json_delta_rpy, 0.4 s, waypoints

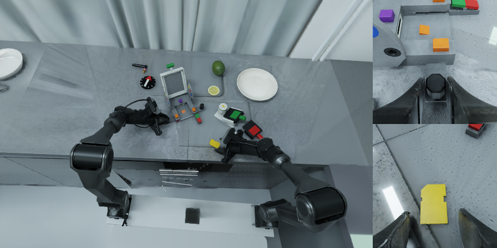R 247 -100 14, 31 62 -72, 90 -44 1, 47. L 350 142 29, 35 -68 -64, -89 -46 0, 18. Camera -115 28 873, 47 2 -88, 6 -100 1

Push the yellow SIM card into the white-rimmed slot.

{"right": {"position": {"x": -0.2, "y": -0.8, "z": -2.1}, "rotation": {"roll": -0.2, "pitch": 0.2, "yaw": -0.1}, "grip": 0.45}, "left": {"position": {"x": 1.0, "y": 1.9, "z": -1.2}, "rotation": {"roll": 0.0, "pitch": 0.0, "yaw": 0.5}, "grip": 0.00}}
